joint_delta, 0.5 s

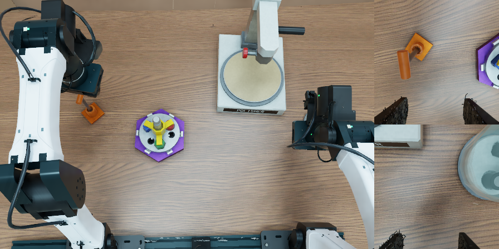R joints -1 72 52 -52 2 1, 264 -266 125, 31 -4 -95, -6 -100 2, 42. L joints 4 108 111 -87 1 16, 366 270 209, 10 -1 -100, -21 -98 -1, 44. Camera 26 45 903, 33 -1 -94, -3 -100 1

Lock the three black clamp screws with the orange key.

R500500500500500500501 L560605546506496530499
